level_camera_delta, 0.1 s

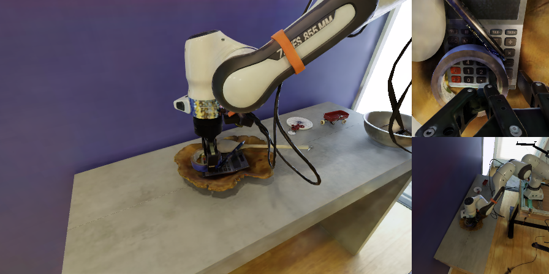R -1 387 448, 3 100 -1, 15 -1 -99, 33. Camera 442, -2 54 84, 100 4 0

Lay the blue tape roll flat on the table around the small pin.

R494505502501500502467
